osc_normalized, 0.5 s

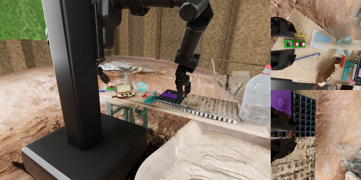R 322 -456 102, 64 -1 -77, -2 -100 0, 19. L 308 248 78, 24 -59 -77, -93 -37 -1, 31. Camera -701 -649 447, 82 48 -32, 51 -86 0

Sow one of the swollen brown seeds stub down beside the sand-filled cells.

[0.002, 0.011, -0.205, 0.005, 0.001, 0.000, 1.00, 0.036, -0.100, -0.214, 0.000, 0.000, 0.000, 0.23]
